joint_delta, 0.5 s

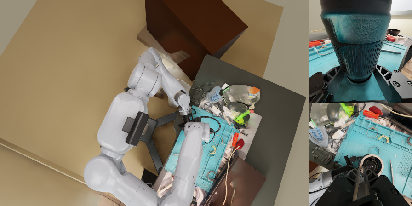R joints 7 -80 -11 -103 164 13 -72, 352 118 160, 26 13 -96, 34 -94 -3, 5. L joints 112 -47 -72 -109 -24 4 -18, 361 95 23, 65 -66 -38, -71 -71 1, 59. Camera 120 14 1039, -7 17 -98, 92 39 0

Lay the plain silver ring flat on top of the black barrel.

R496501496490492488503495 L500500500500500500500486
